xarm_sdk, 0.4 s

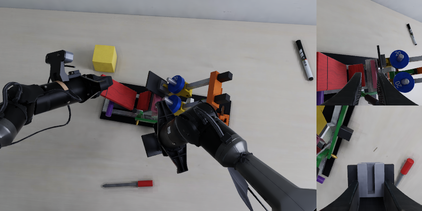R 260 1 154, 11 29 -95, -90 -38 -22, 27. L 379 158 203, 58 -60 -55, -17 -75 64, 19. Camera -1 -14 951, 40 4 -91, 10 -99 0
right.set_servo_cartesian([259.5, 1.1, 154.1, -166.8, 12.4, -63.9])
right.set_gripper_position(233)
left.set_servo_cartesian([379.4, 158.0, 202.9, 130.7, -32.7, 19.4])
left.set_gripper_position(165)

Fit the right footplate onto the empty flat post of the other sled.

right.set_servo_cartesian([305.8, 33.0, 170.7, -163.7, 18.9, -67.0])
right.set_gripper_position(0)
left.set_servo_cartesian([375.4, 159.3, 202.3, 130.5, -32.6, 19.5])
left.set_gripper_position(173)
